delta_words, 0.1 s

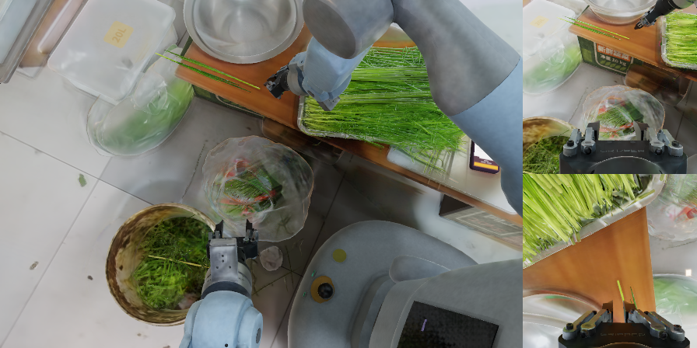R 16 931 487, -40 83 39, -62 7 -78, 15. L -55 778 89, -2 82 57, 100 0 4, 49. Camera 1010, 0 97 24, 100 0 0

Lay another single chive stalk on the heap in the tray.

R left 15 down 20 away 10 tipaway 1 ccw 7 tipleft 1 open 1 L right 0 tipaway 0 open 1
